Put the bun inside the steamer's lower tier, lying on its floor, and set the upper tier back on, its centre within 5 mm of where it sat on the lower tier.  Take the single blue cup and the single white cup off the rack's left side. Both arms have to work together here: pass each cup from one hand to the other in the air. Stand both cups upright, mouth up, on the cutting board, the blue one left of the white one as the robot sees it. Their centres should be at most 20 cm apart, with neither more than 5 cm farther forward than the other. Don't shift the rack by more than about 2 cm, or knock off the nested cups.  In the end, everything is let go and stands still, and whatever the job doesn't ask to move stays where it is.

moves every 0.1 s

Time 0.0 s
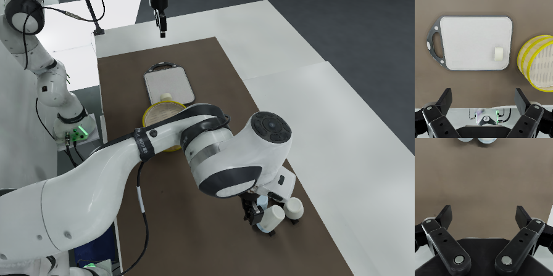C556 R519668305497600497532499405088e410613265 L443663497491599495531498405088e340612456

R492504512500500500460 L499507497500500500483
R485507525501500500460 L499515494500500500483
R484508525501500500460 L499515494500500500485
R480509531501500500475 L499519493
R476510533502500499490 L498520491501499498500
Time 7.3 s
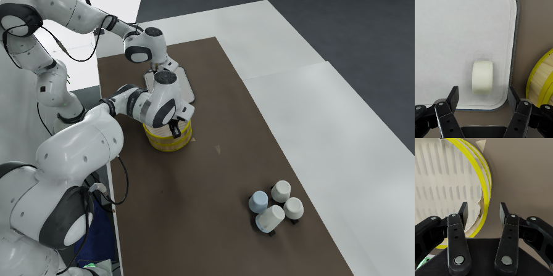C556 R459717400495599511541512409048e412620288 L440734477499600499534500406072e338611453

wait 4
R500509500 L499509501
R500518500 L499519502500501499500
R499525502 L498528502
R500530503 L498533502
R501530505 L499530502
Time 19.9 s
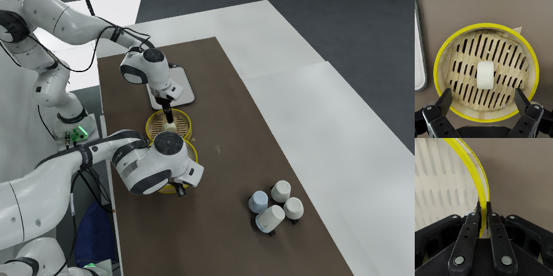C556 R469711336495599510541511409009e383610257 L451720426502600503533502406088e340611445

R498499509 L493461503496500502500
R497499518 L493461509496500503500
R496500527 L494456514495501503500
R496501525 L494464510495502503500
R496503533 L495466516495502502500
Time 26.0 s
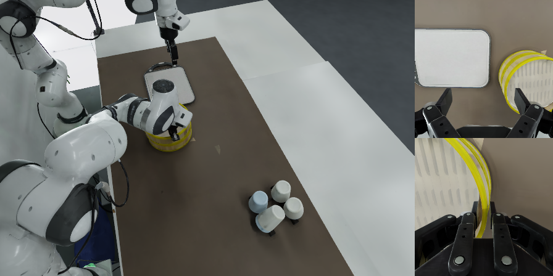C556 R458726400497599511541511409025e414621290 L456679474500600499533499406088e338611452

R501504500499500501529
R500504499499500501517
R500504499499500501505
R500504499
R500504499
R500504499
R500504499
R500504499
R500504499
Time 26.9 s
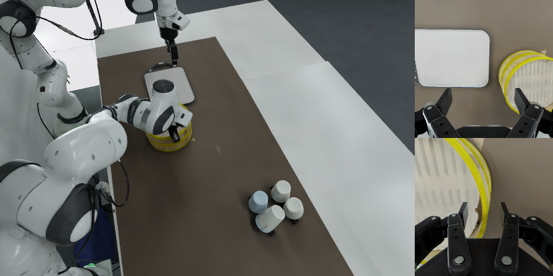C556 R458726400497599511541511409048e414621290 L456679474500600499533499406088e338611452

R500504499
R501486498
R502468497
R507445492500504500540
R511428485500508500540
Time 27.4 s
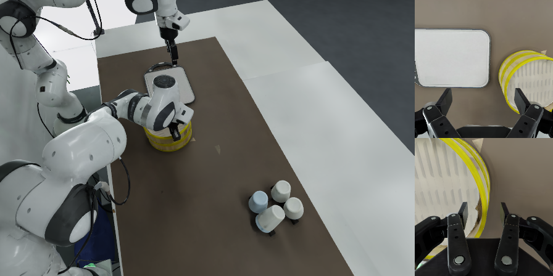C556 R460720400497600509539509408054e413620289 L456679474500600499533499406088e338611452

R522430473500516501540
R529439465501521502528
R532461463501523503516
R532479465502522503500
R527490470502520504500
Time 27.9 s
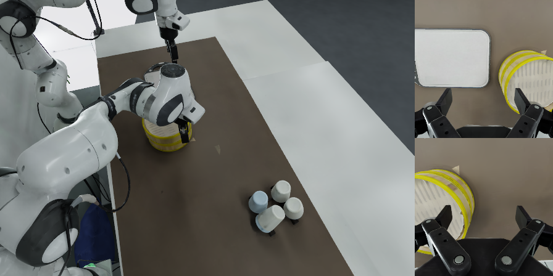C556 R475703388502600508515508401088e410616282 L456679474500600499533499406088e338611452

R525495471502519504500
R524495470502519504500
R522494471502518504500
R522493470502518504500
R523492470503519504500
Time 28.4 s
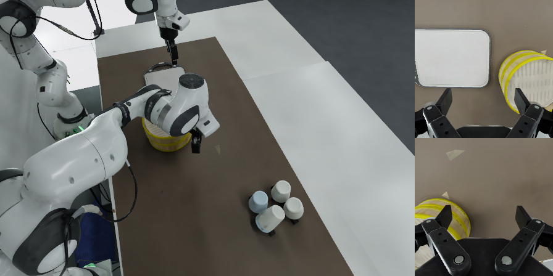C556 R489703377503600507490507401088e412616280 L456679474500600499533499406088e338611452

R522491471503518503500
R523491471503518503500
R524491471503519503500
R524491472503518503500
R525491473503519503500
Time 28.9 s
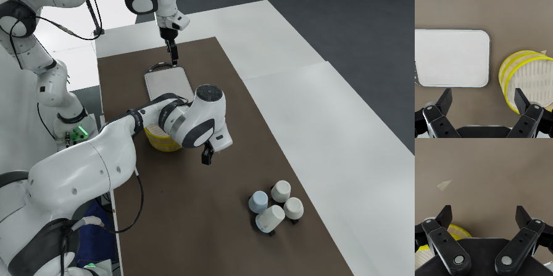C556 R501703366504600506469507405088e414616278 L456679474500600499533499406088e338611452

R526490474503519503500
R526491476503518503500
R528491477503518503500
R530493477503519503500
R530495479503518503500
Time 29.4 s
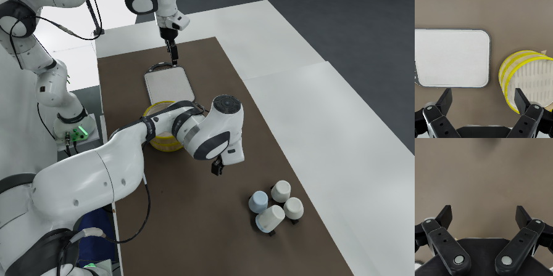C556 R514701352506600505445508417088e416617276 L456679474500600499533499406088e338611452

R532496479503518503500
R534497480503518503500
R533497481503518503500
R534497480503518503500
R535497480503519503500
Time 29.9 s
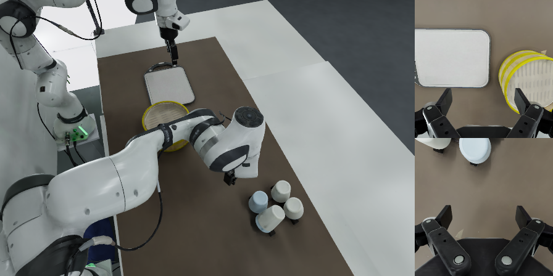C556 R527700341507600503426507433088e421619276 L456679474500600499533499406088e338611452

R535496481503518503500
R535502482503518503500
R535508483503518503500
R534513484503517503500
R528523490503513503500
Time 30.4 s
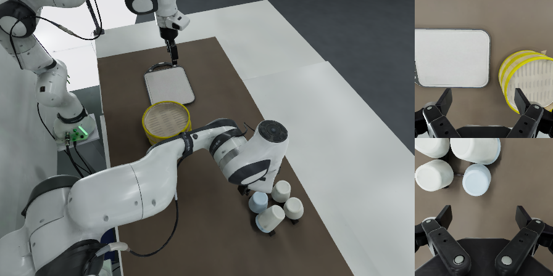C556 R541703330507600501413506452088e429623277 L456679474500600499533499406088e338611452

R521528496504509502500
R515529502504506502500
R512525505505504501500
R509517506505503501500
R507513507505502500500
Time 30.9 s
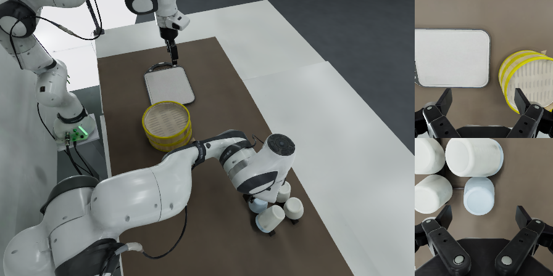C556 R545714327505600499410504457088e434627278 L456679474500600499533499406088e338611452

R505510508505501500500
R503509508505501500500
R502509508505501500500
R502509507505501500500
R501509507505501500500
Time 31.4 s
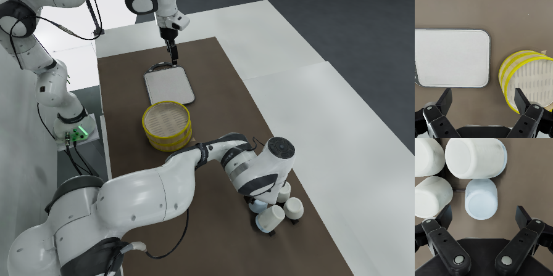C556 R547718328506600500410505458088e436628279 L456679474500600499533499406088e338611452

R500509507505501500500
R500507507505501500500
R500505506505501501500
R499502506505501501500
R499501506505501500500
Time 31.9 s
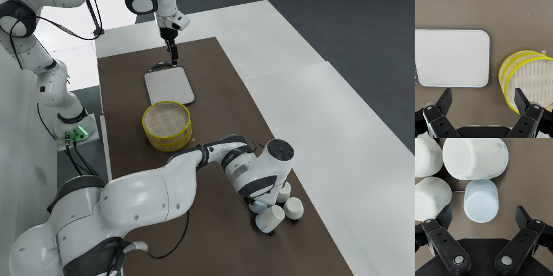C556 R547720328505600500410505458088e436629279 L456679474500600499533499406088e338611452

R500500506505501500500
R500499506505501500500
R499499506505501500500
R499499506505501500500
R499500506505501500500
R499500506505501501500
R499500506505501501500
R499500506505501501500
R499500506505501501500
R499500506504501501500
R500499504503500500500
R501499502
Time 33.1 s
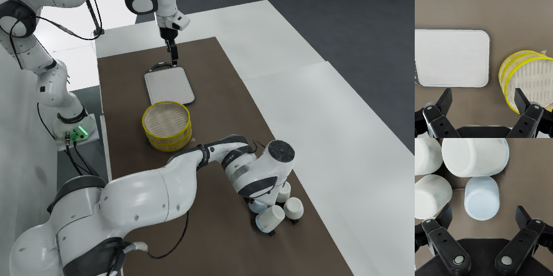C556 R546720329505600502409505459088e436629279 L456679474500600499533499406088e338611452

R501500502
R500500502
hold
hold
hold
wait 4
